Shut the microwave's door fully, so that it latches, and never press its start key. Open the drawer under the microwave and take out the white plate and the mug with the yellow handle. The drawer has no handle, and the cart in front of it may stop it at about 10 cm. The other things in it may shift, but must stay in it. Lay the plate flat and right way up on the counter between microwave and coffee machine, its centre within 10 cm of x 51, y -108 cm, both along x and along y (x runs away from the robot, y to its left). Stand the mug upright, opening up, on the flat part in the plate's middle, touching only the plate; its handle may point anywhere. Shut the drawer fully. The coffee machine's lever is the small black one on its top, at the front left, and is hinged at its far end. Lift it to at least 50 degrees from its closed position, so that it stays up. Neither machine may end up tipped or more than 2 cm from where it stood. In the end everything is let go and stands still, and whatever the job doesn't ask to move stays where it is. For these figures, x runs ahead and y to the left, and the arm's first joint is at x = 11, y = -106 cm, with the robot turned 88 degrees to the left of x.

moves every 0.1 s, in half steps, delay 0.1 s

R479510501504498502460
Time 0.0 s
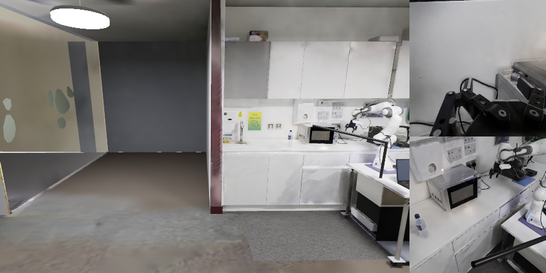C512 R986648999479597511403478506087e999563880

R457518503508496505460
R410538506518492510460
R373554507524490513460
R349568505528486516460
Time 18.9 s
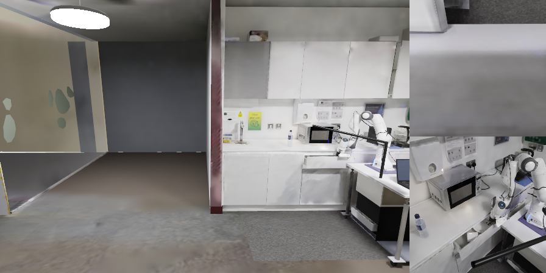C512 R928738958498595532400499497000e984580930

R550508490
R549508491
R550506493
R548506494
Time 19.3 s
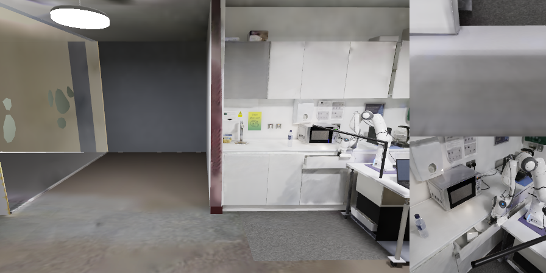C512 R932739958498595531400499498000e985580930

R548504494
R545502496
R543500497
R541500498
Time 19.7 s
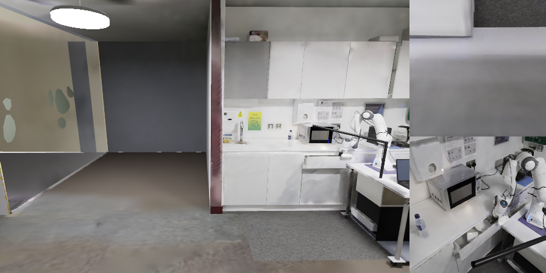C512 R937739957499595531400500498000e986579930

R539500499
R533498501
R523494503
R514492503
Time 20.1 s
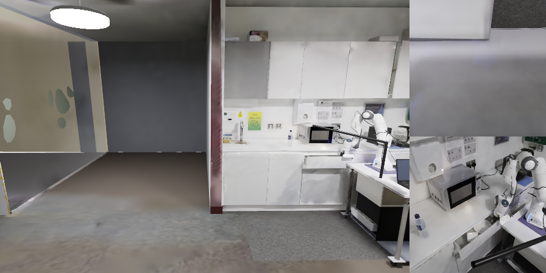C512 R942740957500595530400501499000e987579930

R508490502
R505490504
R498470501
R492450498
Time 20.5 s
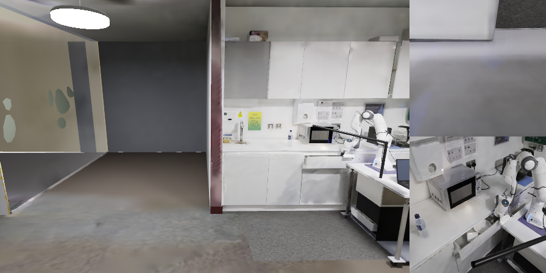C512 R942740957500595530400501499000e988579930

R457436495504490491540
R427428491505480481540
R393432490507470470540
R375442487509464462532
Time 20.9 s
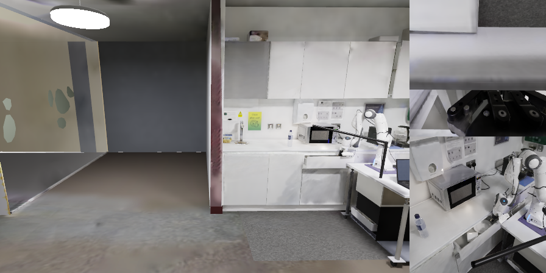C512 R935733957501595530400503495017e989575925

R363452487508460455523
R356462487505460455513
R376478489501466460500
R394494492499472463500
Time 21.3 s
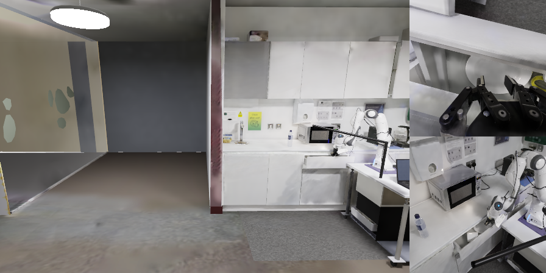C512 R916722955511592538405521478045e985575919

R436512495495484473500
R466522495495492480500
R487524494493496485500
R498520492494498487500
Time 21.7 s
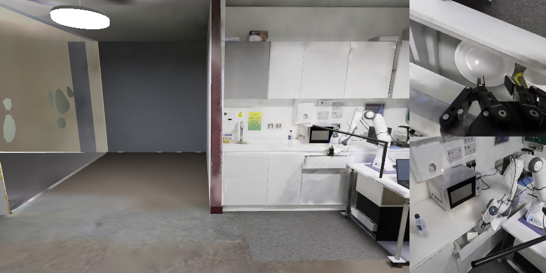C512 R905720956516590540409530470045e980578920

R501514490495498489500
R501510490495500489500
R498510489495500491500
R497508490497500495500
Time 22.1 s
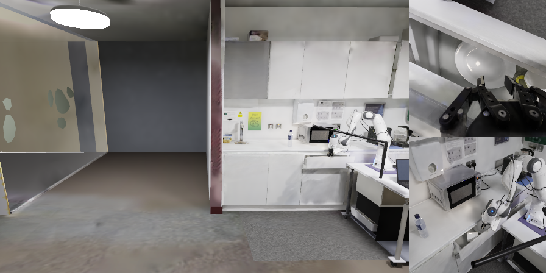C512 R906721955519590539411532469045e978580922

R497506495
hold
hold
hold
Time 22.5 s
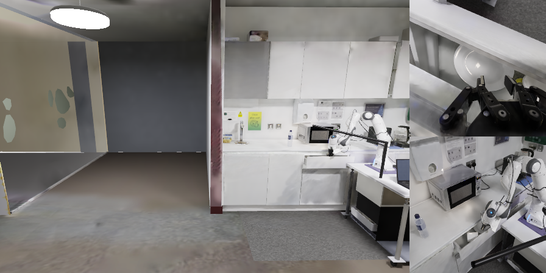C512 R905722954521590538411534469045e977581922

R501496502
R503496501
R503496501
R503496501
R503496501
R503496501
R503496501
R520504506502506508460
R538512509506514517460
R564524517509524530460
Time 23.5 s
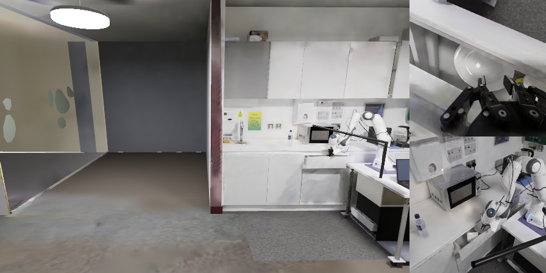C512 R905722954521590538411534469041e977581922

R583532522512528539469
R596534523512532547479
R602534518511532549489
R592536512508530544500
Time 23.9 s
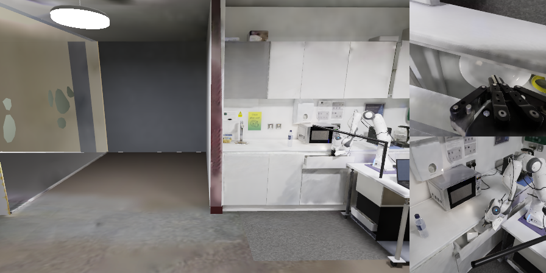C512 R916728960511590543403519485001e980579922

R578538509505526539500
R548540506502518527500
R524544504499510517500
R506546499495504510500
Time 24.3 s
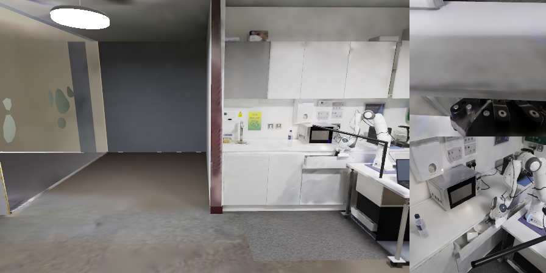C512 R927732964502588548400504497000e983578924

R497550495492502507500
R494542494492500507500
R493534492491500505500
R493526492491500505500
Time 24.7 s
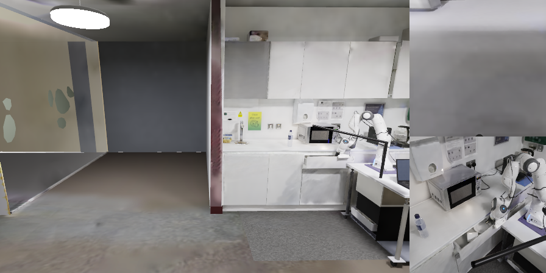C512 R928736965502588548400503499000e981580926

R493520492491500505500
R494518490492498507500
R495518489492498507500
R499516491493500504500
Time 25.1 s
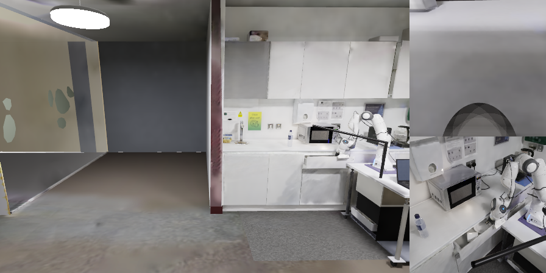C512 R927737965501588547400502499000e980581926

R500512496
R497506499
hold
hold
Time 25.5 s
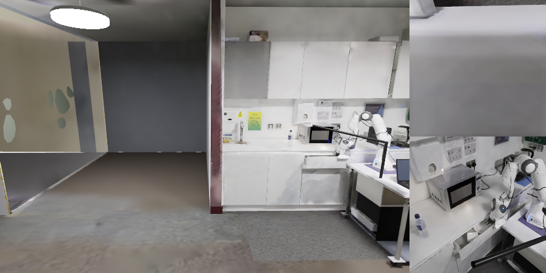C512 R927739964500589545400500499000e980582928

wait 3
R508500498
R515502493
R524502493
R530504491
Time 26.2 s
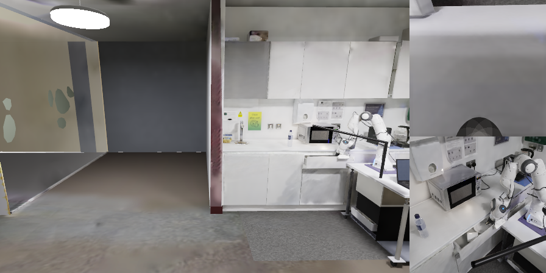C512 R927739964499589545400500499000e980582928

R537504492
R543504490
R550504490
R555504490
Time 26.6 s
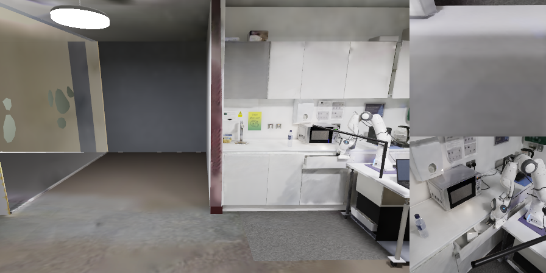C512 R928739964498589546400498498000e980582928

R558504491
R558504491
R559506490
R559506490
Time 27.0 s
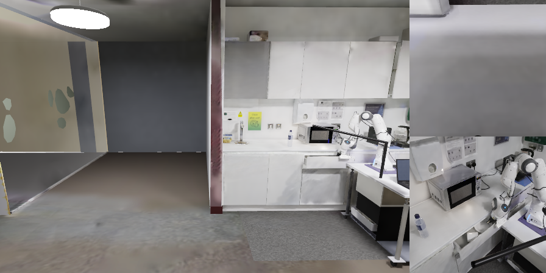C512 R931739964497589546400498498000e982581928

R559508490
R559508490
R559508490
R561508489e522492510
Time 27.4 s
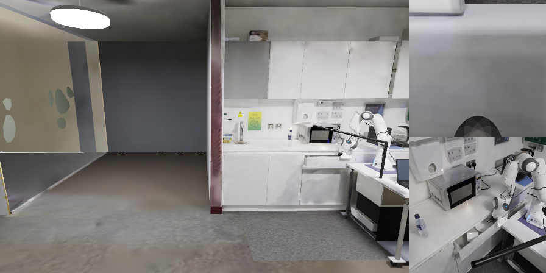C512 R935739964497589546400498498000e983580928

R561508489e523494512
R500500500500500500500
hold
hold
